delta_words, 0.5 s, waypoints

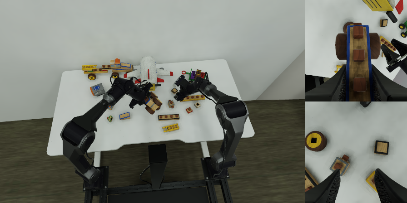R 147 915 573, -39 88 27, 64 5 77, 50. L -33 796 472, 42 88 23, 67 -47 57, 31. Camera 1007, -1 87 50, 100 1 0

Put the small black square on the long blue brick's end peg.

R right 6 down 27 away 47 tipaway 3 cw 7 close 1 L right 0 close 31
